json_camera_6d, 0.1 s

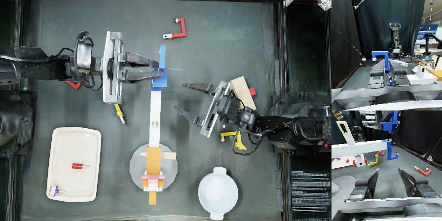R 44 -37 589, -92 -37 16, 38 -92 7, 57. L -16 -88 460, 99 4 -15, -5 100 -6, 9. Camera 699, 5 -7 -100
{"right": {"position": [0.044, -0.037, 0.589], "rotation": [-0.123, -0.129, -0.984, 0.380, -0.922, 0.073], "gripper": 0.057}, "left": {"position": [-0.016, -0.088, 0.460], "rotation": [-0.148, -0.070, -0.986, -0.054, 0.997, -0.062], "gripper": 0.009}}

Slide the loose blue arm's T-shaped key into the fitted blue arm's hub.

{"right": {"position": [0.043, -0.040, 0.587], "rotation": [-0.118, -0.128, -0.985, 0.387, -0.919, 0.073], "gripper": 0.058}, "left": {"position": [-0.017, -0.086, 0.470], "rotation": [-0.149, -0.072, -0.986, -0.060, 0.996, -0.064], "gripper": 0.000}}
